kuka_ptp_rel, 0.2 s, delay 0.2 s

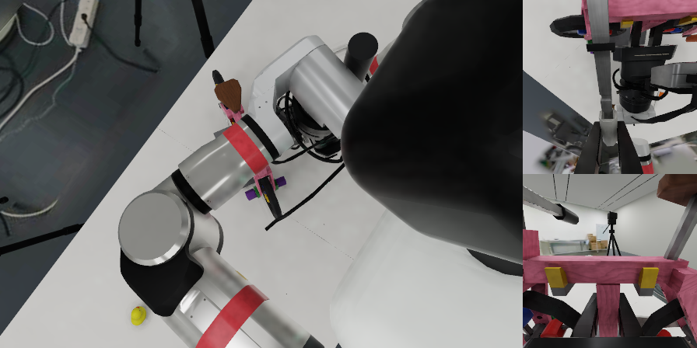R joints -39 -40 79 -69 136 52 88, 325 -35 171, 53 85 1, 85 -53 0, 22. L joints -97 19 -70 -104 79 87 -75, 201 -107 289, 0 0 -100, 85 -52 0, 19. Camera 187 109 928, 9 -13 -99, -82 -57 0

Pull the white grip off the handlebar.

R: GRIP(0.0)
L: PTP_REL {A1 -0.75, A2 -0.13, A3 -0.53, A4 0.32, A5 0.44, A6 -0.64, A7 -0.19}
L: GRIP(14.1)
